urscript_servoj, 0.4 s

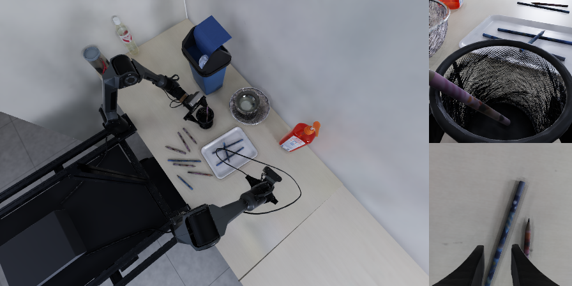R joints -5 104 -64 2 40 -24, 367 -391 71, 21 -7 -98, 13 -99 10, 25. L joints -5 122 -57 81 -60 -28, 373 64 67, 23 -88 -41, -97 -26 0, 86. Camera 191 -265 911, 16 21 -97, 79 -61 0
servoj([-0.0959, 1.8230, -1.1224, 0.0279, 0.7034, -0.4174]) # right
rq_move(191) # right
servoj([-0.0847, 2.1380, -0.9873, 1.4154, -1.0400, -0.4974]) # left
rq_move(36) # left

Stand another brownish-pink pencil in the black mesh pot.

servoj([-0.1762, 1.9451, -1.2955, 0.0302, 0.8878, -0.4532]) # right
rq_move(189) # right
rq_move(77) # left
